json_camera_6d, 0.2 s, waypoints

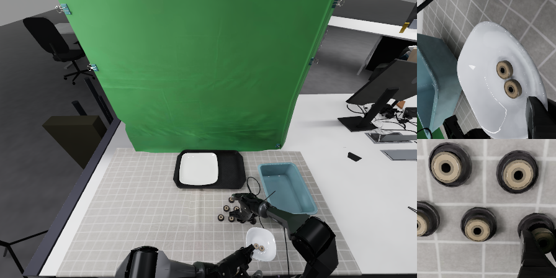R 171 397 858, 2 65 76, 100 -3 -1, 21. L 170 470 709, 64 17 75, -54 79 28, 3. Camera 923, -2 -69 -72
{"right": {"position": [0.171, 0.397, 0.858], "rotation": [-0.014, -0.756, 0.654, 1.000, -0.026, -0.009], "gripper": 0.021}, "left": {"position": [0.170, 0.470, 0.709], "rotation": [0.544, 0.583, -0.603, -0.537, 0.794, 0.284], "gripper": 0.003}}

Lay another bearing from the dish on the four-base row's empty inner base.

{"right": {"position": [0.172, 0.400, 0.864], "rotation": [-0.019, -0.758, 0.652, 1.000, -0.031, -0.006], "gripper": 0.008}, "left": {"position": [0.170, 0.471, 0.710], "rotation": [0.546, 0.582, -0.603, -0.537, 0.795, 0.282], "gripper": 0.000}}
